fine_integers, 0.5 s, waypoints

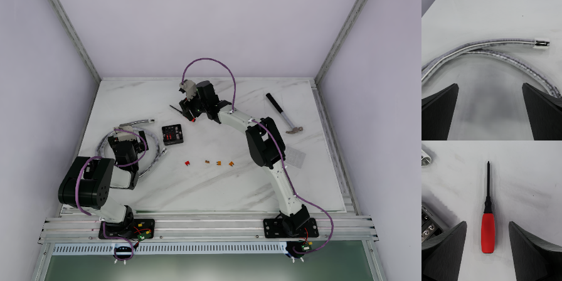R 507 98 68, 51 69 -51, 80 -59 0, 56. L 356 335 63, 94 26 -21, 25 -97 -6, 84. Camera -169 5 945, 50 -1 -86, -1 -100 1
50735,9778,6820,-21432,-10786,-12144,5551,35623,33515,6339,-22815,-2440,-18328,8420

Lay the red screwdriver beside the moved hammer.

50557,9495,3078,-21539,-10788,-12052,5572,35632,33518,6356,-22810,-2440,-18335,8420
